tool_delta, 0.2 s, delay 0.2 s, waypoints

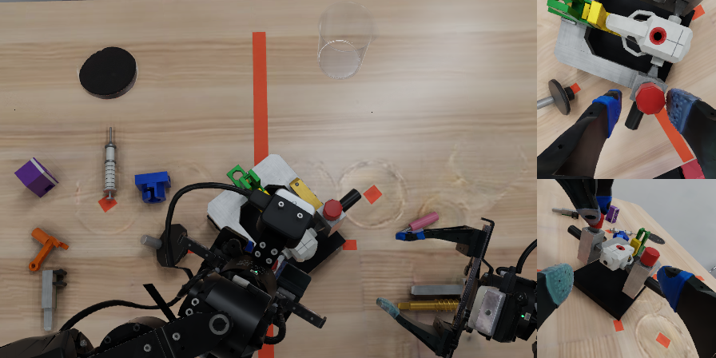R 136 682 112, -95 2 32, 29 -32 90, 69. L -4 692 124, 17 90 40, 86 7 -50, 35. Camera 816, 0 95 30, 100 0 0

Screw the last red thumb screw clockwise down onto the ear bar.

R500501500500500500501 L499504499511504470501
